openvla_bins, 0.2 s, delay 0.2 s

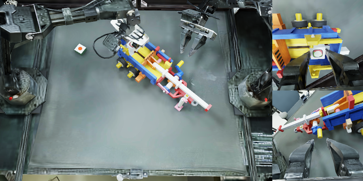R 194 -149 990, -44 88 15, -67 -44 59, 29. L -14 -183 999, 1 36 93, -75 -62 24, 36. Camera 993, 0 -35 -93

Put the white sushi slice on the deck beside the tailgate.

128 128 128 128 128 128 127 128 129 130 128 128 128 0
